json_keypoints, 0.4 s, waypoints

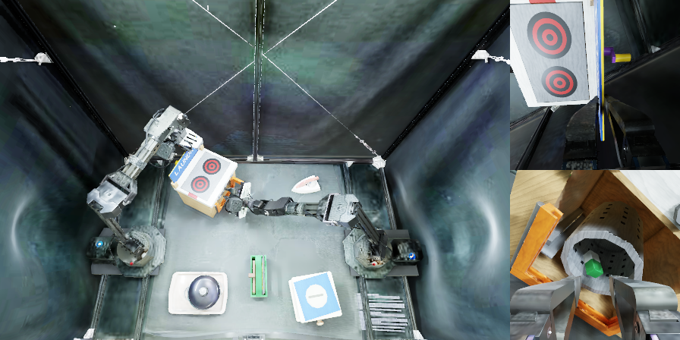R 237 124 71, 43 83 -35, 79 -15 60, 28. L 336 258 274, -3 2 -100, 44 90 1, 5. Camera -219 12 1231, 44 -1 -90, 1 -100 1
{"right": {"points": [185.5, 24.1, 113.3, 218.0, 127.5, 56.6, 255.4, 120.4, 85.1]}, "left": {"points": [339.3, 255.3, 394.2, 341.1, 269.0, 274.3, 330.2, 246.9, 274.2]}}

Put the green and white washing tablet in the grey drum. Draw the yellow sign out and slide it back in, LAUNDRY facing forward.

{"right": {"points": [185.0, 23.9, 112.2, 218.4, 127.1, 56.1, 254.6, 120.2, 83.7]}, "left": {"points": [344.9, 252.7, 390.7, 341.6, 265.8, 271.0, 332.6, 247.9, 271.0]}}
